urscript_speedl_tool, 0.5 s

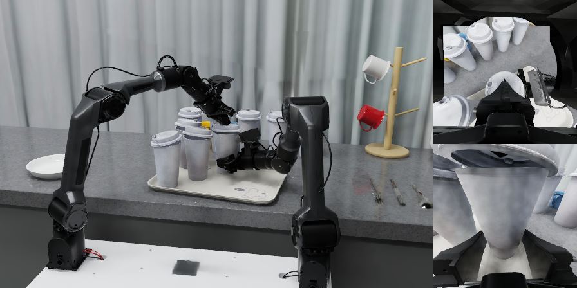R 37 469 1331, -71 22 66, 68 -1 73, 65. L 29 344 1333, 52 72 46, 67 0 -75, 0. Camera 513, 0 30 95, 100 0 0

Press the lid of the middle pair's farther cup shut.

speedl(in_tool([0.000, 0.000, 0.000, 0.00, 0.00, 0.00]), a=5) # right
rq_move(98) # right
speedl(in_tool([-0.021, 0.002, 0.017, 0.00, -0.06, 0.00]), a=5) # left
rq_move(255) # left
